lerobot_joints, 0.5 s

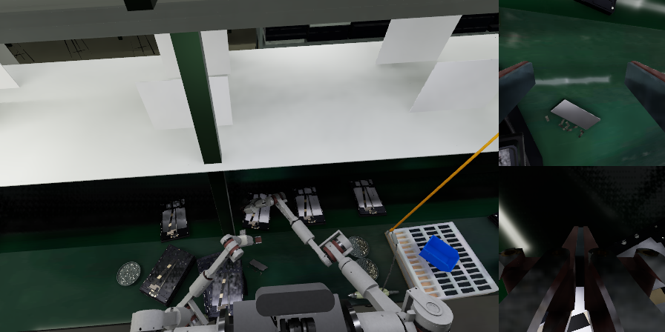R joints 154 -107 -120 -24 35 55 -28, 689 111 32, 37 44 -82, 76 -65 0, 0. L joints -101 -94 142 -119 -3 103 -57, 449 71 107, 31 -32 -90, -2 -94 33, 78. Camera -70 75 1355, 63 -2 -78, -6 -100 -3
{"right_j1.pos": 154.0, "right_j2.pos": -107.1, "right_j3.pos": -120.1, "right_j4.pos": -24.0, "right_j5.pos": 35.0, "right_j6.pos": 55.5, "right_j7.pos": -27.5, "right_grip.pos": 0, "left_j1.pos": -100.5, "left_j2.pos": -93.7, "left_j3.pos": 142.1, "left_j4.pos": -119.4, "left_j5.pos": -2.8, "left_j6.pos": 102.6, "left_j7.pos": -56.9, "left_grip.pos": 100}

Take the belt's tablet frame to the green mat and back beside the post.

{"right_j1.pos": 154.0, "right_j2.pos": -107.3, "right_j3.pos": -120.0, "right_j4.pos": -22.6, "right_j5.pos": 35.6, "right_j6.pos": 54.5, "right_j7.pos": -28.6, "right_grip.pos": 0, "left_j1.pos": -100.5, "left_j2.pos": -93.7, "left_j3.pos": 142.1, "left_j4.pos": -119.4, "left_j5.pos": -2.8, "left_j6.pos": 102.6, "left_j7.pos": -56.9, "left_grip.pos": 100}
